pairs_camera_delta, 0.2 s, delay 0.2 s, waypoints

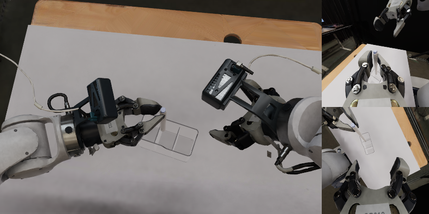R 118 11 673, -48 -9 87, 59 -77 24, 92. L -3 11 699, 97 -24 8, 26 92 -29, 12. Camera 921, 0 -31 -95

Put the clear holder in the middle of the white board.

R: position x=+0 y=+0 z=+0 rotation rx=-0.3 ry=-0.2 rz=-0.1 grip=-1 | L: position x=+5 y=+17 z=+37 rotation rx=-0.2 ry=-0.1 rz=+0.4 grip=-12
